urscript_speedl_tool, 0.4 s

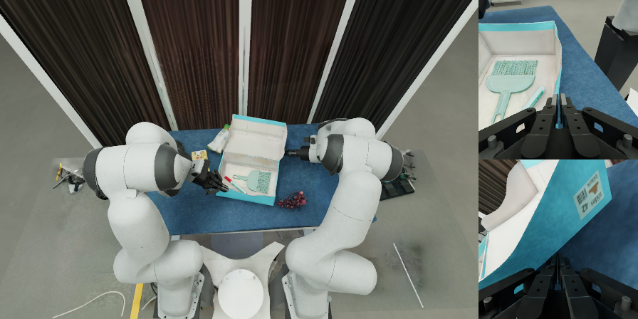R 213 1112 738, -84 44 32, 55 70 46, 1. L -70 1064 514, 80 57 -18, -22 0 -98, 3. Camera 1164, 0 85 53, 100 0 0

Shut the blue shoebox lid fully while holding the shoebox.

speedl(in_tool([0.153, -0.111, -0.079, -0.01, -0.08, 0.19]), a=5) # right
rq_move(255) # right
speedl(in_tool([0.001, 0.003, 0.000, 0.00, 0.00, 0.00]), a=5) # left
rq_move(255) # left
